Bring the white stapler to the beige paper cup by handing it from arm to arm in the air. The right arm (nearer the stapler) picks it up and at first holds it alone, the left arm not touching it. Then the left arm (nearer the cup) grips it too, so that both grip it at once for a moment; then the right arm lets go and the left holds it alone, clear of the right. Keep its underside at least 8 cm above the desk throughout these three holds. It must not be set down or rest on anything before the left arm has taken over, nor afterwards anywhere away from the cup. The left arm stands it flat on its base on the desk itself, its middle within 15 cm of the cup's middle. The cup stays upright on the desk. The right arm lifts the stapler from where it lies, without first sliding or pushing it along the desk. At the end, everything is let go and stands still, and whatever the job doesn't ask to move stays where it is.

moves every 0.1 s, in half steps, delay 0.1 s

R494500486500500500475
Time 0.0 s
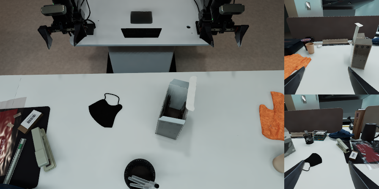C563 R427632364511501401401506489088 L571632365500500400400503500088

R491498474502500500475
R483492456504494502488
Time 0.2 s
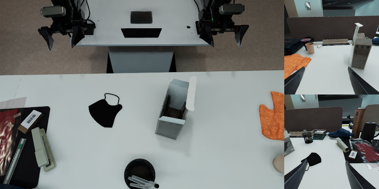C563 R426634361510505401401506490065 L571632365500500400400503500088

R479486441506490504500
R478482437506486506500
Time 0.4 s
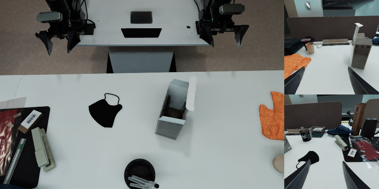C563 R422636356511511401401507490064 L571632365500500400400503500088

R480484435510484510500
R478494437516482512500
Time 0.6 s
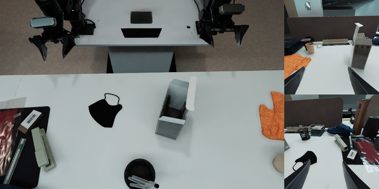C563 R420635350515516402401505486064 L571632365500500400400503500088

R476502437520482512500
R475514441524482513500
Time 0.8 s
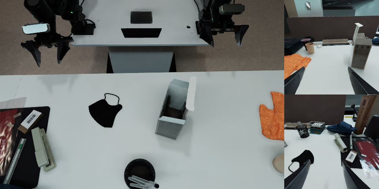C563 R417635343519523405402503481064 L571632365500500400400503500088

R477520441526482513500
R477526443528480513500
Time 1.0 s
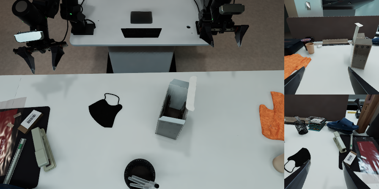C563 R415637337522532408403501477064 L571632365500500400400503500088

R477528445530480511500
R477530445532480511500
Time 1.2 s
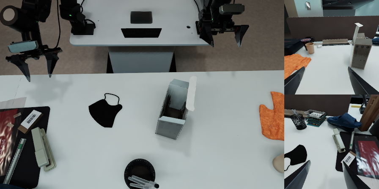C563 R412639331526542413404500471064 L571632365500500400400503500088

R479532447532482511500
R481536450530482511500
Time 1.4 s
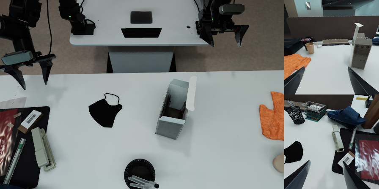C563 R409642325529551419406500466064 L571632365500500400400503500088

R481538450530482511500
R483540450528484509500
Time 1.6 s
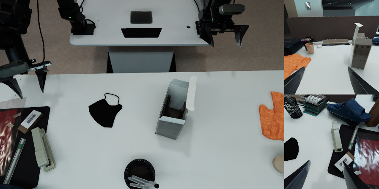C563 R407646319531560426408500461064 L571632365500500400400503500088

R485540452526486509500
R493526474516490504500
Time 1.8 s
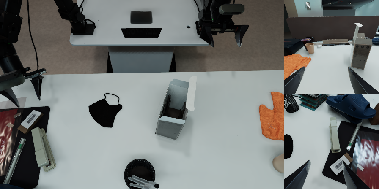C563 R404649313532566432409501458064 L571632365500500400400503500088

R499524478510492504500
R499524472508494502500
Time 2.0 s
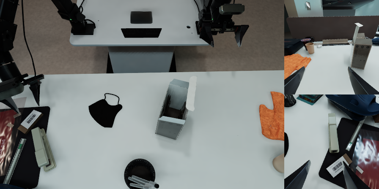C563 R404651311532569435410501456064 L571632365500500400400503500088

R499526470508496502500
R500514484506496502500
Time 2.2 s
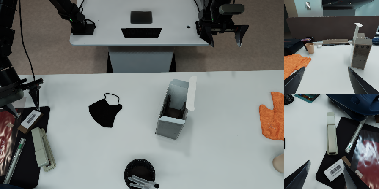C563 R403655308533571437411501455064 L571632365500500400400503500088

R504510486
R504512486
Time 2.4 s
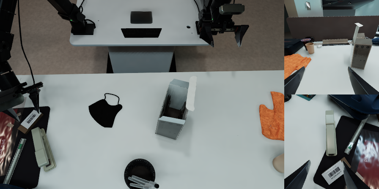C563 R403655307533572438411501454064 L571632365500500400400503500088

R506514486
R504508486
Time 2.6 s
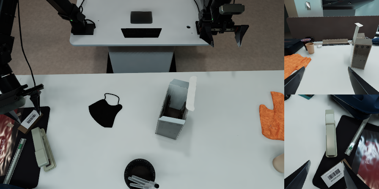C563 R404658306533572439411501454064 L571632365500500400400503500088

R504506484
R502506486
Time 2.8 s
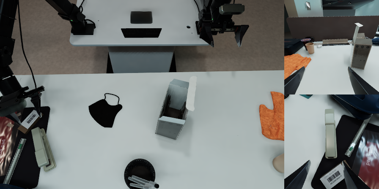C563 R404658304533572439411501453064 L571632365500500400400503500088

R502506486
R502504488
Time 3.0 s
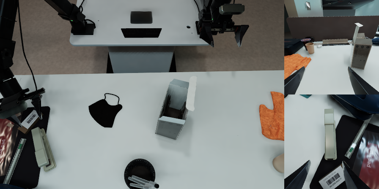C563 R404660303533572439411501453064 L571632365500500400400503500088

R504502492
R502498496
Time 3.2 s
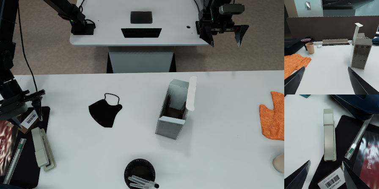C563 R404660303533572439411501453064 L571632365500500400400503500088

R502496498
R502496498
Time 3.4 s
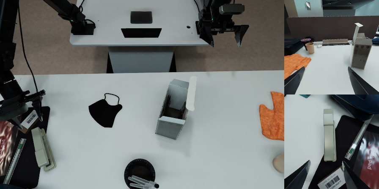C563 R404660302533572439411501454064 L571632365500500400400503500088

R502496498
R502496498
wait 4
R504512486
R509522472500498498500
R513532466
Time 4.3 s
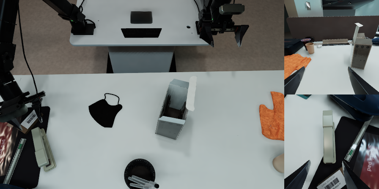C563 R405662300533572439412501453064 L571632365500500400400503500088

R513528470
R509522474500498500500
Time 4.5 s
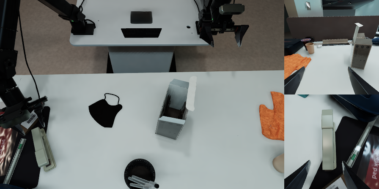C563 R407665297535572440412502452064 L571632365500500400400503500088

R505516478
R504514484
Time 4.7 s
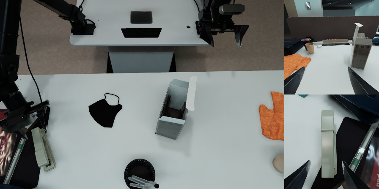C563 R408667295535572440413502452064 L571632365500500400400503500088

R502514488
R502512488
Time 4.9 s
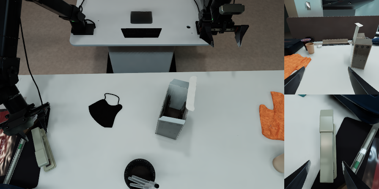C563 R408668294535572440413502452064 L571632365500500400400503500088

R502512488
R502510488
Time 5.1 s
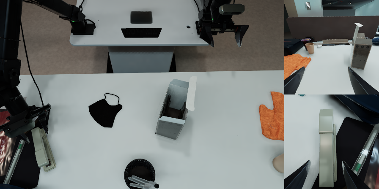C563 R409669293535572440413502452064 L571632365500500400400503500088

R502510488
R500508492500502502460
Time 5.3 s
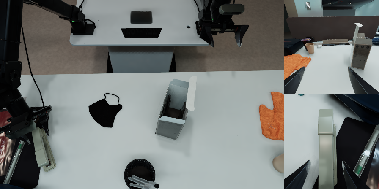C563 R409670292535572440413502452064 L571632365500500400400503500088

R498504496500502502460
R496500498498500502460
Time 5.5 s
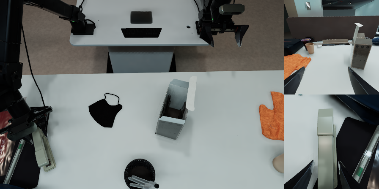C563 R409671292535572440412502452030 L571632365500500400400503500088

R496500500498500502470
R498500500498500502475
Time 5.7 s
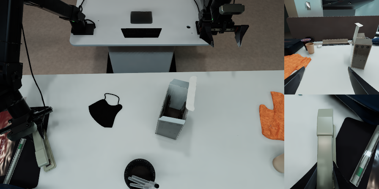C563 R409670291535572440412502452025 L571632365500500400400503500088

R500500500500500500475
R498500500500500500475
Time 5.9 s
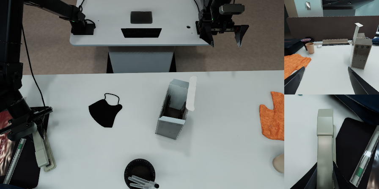C563 R409670291535572440412502452025 L571632365500500400400503500088

hold
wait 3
R502486502 L496490494502504498476
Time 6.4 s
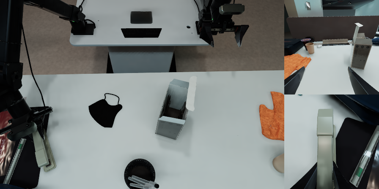C563 R409671291535572440412502452025 L571632365500500400400503500088

R504470502 L492480490504508496476
R514448514500496500490 L484466490504518494487
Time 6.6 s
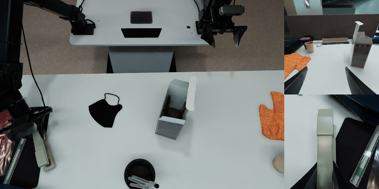C563 R409670292534573441412503452025 L570632364498504400400503502066

R523424521498492500490 L476464491506524492500
R522432511494490500490 L478478495506520494500
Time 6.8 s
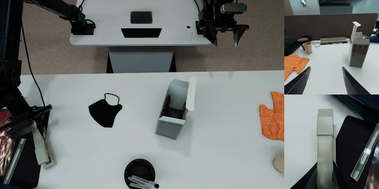C563 R410665294534574442413503452025 L569629363491506401401505509065

R532442517494482498490 L478486497508520492500
R543444531496474498490 L478490495510522490500
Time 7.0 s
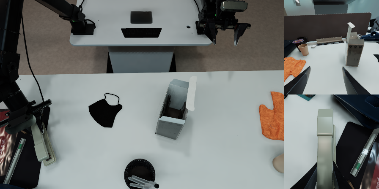C563 R412662296536574443414502448025 L567628363486509401401506515065

R537450525494478496490 L480488498506518492500
R543450525492472496490 L478490499508520492500
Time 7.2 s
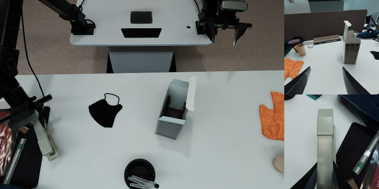C563 R415657299540574446418502443025 L565627363480512403403508521065

R549454533494466496490 L476490499512524490500
R559450543496460494490 L470488499512530490500
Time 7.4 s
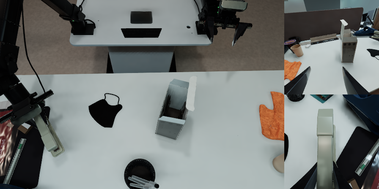C563 R418656302544575450423502436025 L564626362474516405404509528065

R565446544494458494490 L468492499512530490500
R567450546494456494490 L468492501512530490500
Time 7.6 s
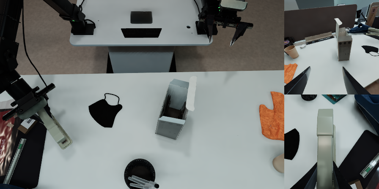C563 R424652306550574455431503427025 L561625362466521408408510537065

R565454548494456494490 L468492501512530488500
R565458550494456494490 L468494501514530488500
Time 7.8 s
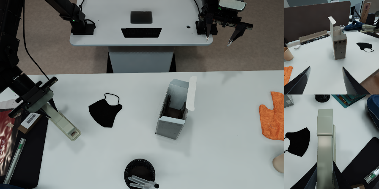C563 R429650310555574462441503419025 L558624362459526413412512545065

R567460550496456492490 L466496501514530488500
R569460550496456492490 L464496503512530490500
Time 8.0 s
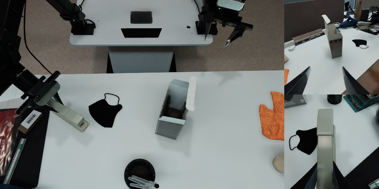C563 R434648314559575470452502412025 L556624361452532418416512553065

R569462552496458490490 L466494505512530490500
R569466554498458490490 L464494505514530490500
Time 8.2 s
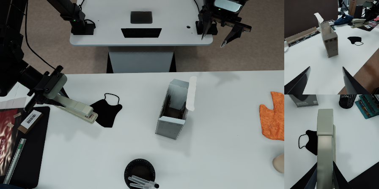C563 R439646318563574478464502407025 L553623361446537424422512561065

R569466552498460490490 L464496505514530490500
R571466552498460490490 L462498505514530490500
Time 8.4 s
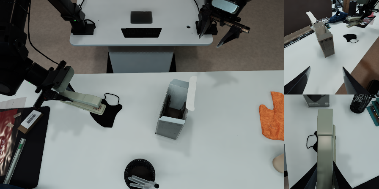C563 R445644323565574486476502403025 L550623361441543431428511568065

R569470552498462490490 L462496507512530492500
R569472552500464490490 L460496507512530492500
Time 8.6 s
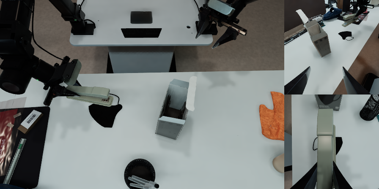C563 R451643327567574494488502401025 L547623361437548439435510575065

R569474552500466490490 L460496507514530492500
R571474552502468490490 L458496505514530492500
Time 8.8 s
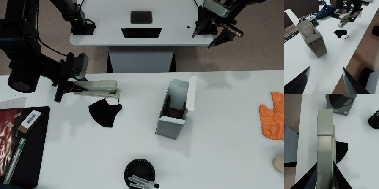C563 R456642331567574501499502400025 L543622361433552447442509581065

R571476550502468490490 L458498505514530492500
R571476548502472490490 L454498505514528490500
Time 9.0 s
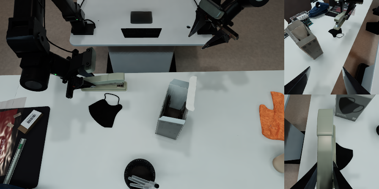C563 R462641335566574508510501400025 L539622361430556456451506587065

R569480548504474490490 L452500505514528490500
R569482546504478490490 L450500503514526492500
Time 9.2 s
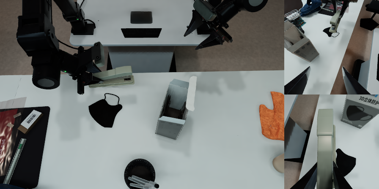C563 R468640339566574513518501402025 L534622360428560465459504591065

R571482546504482490490 L448502503514524492500
R547484531506490490490 L468500503508514496500
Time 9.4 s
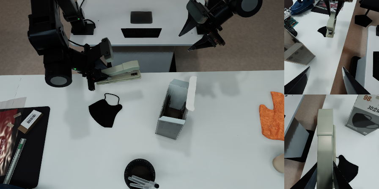C563 R474640343565574518525501403025 L529622360427564474467501594065

R543482525504494492490 L474502501504508498500
R543480523504498492490 L470500499504506498500
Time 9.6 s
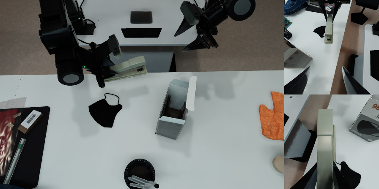C563 R477640344565574520528502404025 L527623360428565476469500595065

R547480525504498492490 L466498497504506498500
R531482521504498492490 L480496498
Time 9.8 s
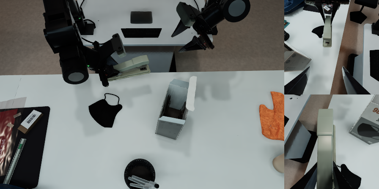C563 R482639346564574521529502404025 L523623360428566479472500596065

R526484515504500492490 L484498498
R528484515504500492490 L484498498
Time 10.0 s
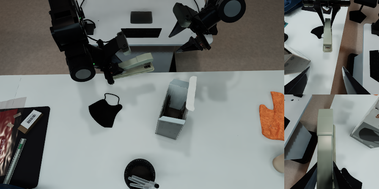C563 R483640347564574521529502404025 L522623360428566479472499596065

R528484513504502492490 L482496498
R526484515504500492490 L486496498
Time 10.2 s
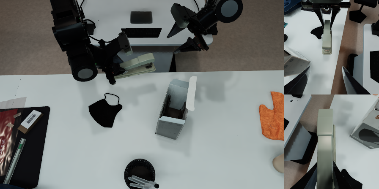C563 R486640347565573521529502404025 L521624359428566479472499596065

R522484513504500492490 L488496498
R522484513502500494490 L488498498
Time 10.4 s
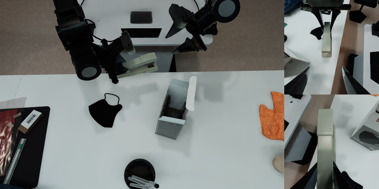C563 R487639348565573521529502404025 L520624359428566479472499596065

R524484513502500494490 L486496498
R520484512502500494490 L488496498
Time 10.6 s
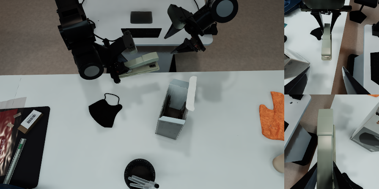C563 R489639348565573521529502404025 L518624359428566479472499596065

R512486508504500494490 L492496498
R508486508504500494490 L496496500
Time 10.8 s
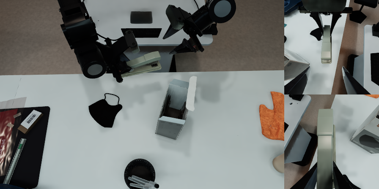C563 R490639349565573521529502404025 L518624358428566479472499596065

R506486508504500494490 L498494502
R506486508504500494490 L498494502
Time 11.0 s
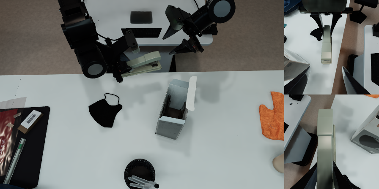C563 R490639349565573521529502404025 L518624358428566479471499596065

R506486508502500494490 L498494502
R506486508502500494490 L498496502
R506488506502500494490
R506490506504500494490
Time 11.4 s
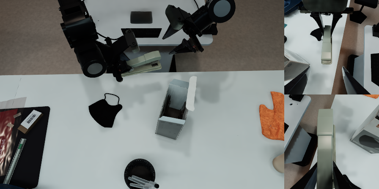C563 R490638349566573521528502404025 L518624358428566479471499596065

R504494504
R502496504
